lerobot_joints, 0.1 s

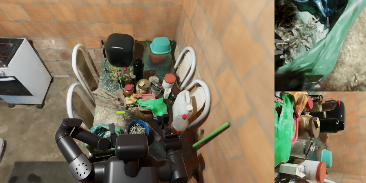R joints 19 -9 -3 -135 -10 38 3, 468 -227 227, 96 13 -24, 14 -99 0, 107. L joints -86 42 -137 -140 134 -36 72, 272 146 88, 25 11 -96, 23 -97 -5, 14. Camera -83 -6 1379, 54 -3 -84, -3 -100 2
{"right_j1.pos": 19.3, "right_j2.pos": -9.2, "right_j3.pos": -2.8, "right_j4.pos": -135.2, "right_j5.pos": -10.4, "right_j6.pos": 37.7, "right_j7.pos": 3.1, "right_grip.pos": 100, "left_j1.pos": -85.6, "left_j2.pos": 42.1, "left_j3.pos": -137.2, "left_j4.pos": -139.6, "left_j5.pos": 133.6, "left_j6.pos": -36.2, "left_j7.pos": 72.3, "left_grip.pos": 13}

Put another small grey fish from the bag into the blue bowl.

{"right_j1.pos": 19.3, "right_j2.pos": -9.2, "right_j3.pos": -2.8, "right_j4.pos": -135.2, "right_j5.pos": -10.4, "right_j6.pos": 37.7, "right_j7.pos": 3.1, "right_grip.pos": 100, "left_j1.pos": -84.4, "left_j2.pos": 40.4, "left_j3.pos": -137.5, "left_j4.pos": -137.5, "left_j5.pos": 134.2, "left_j6.pos": -35.7, "left_j7.pos": 72.5, "left_grip.pos": 14}
